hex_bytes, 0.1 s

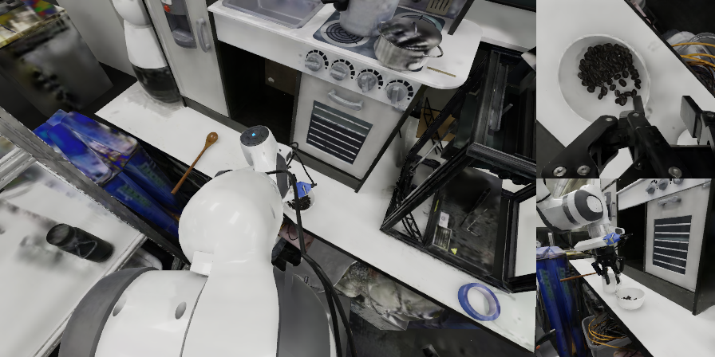R 38 764 392, 21 98 6, -95 21 -23, 39. Camera 857, 0 86 51, 100 0 0

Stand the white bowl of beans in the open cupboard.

8007FF81B80480380A8BD
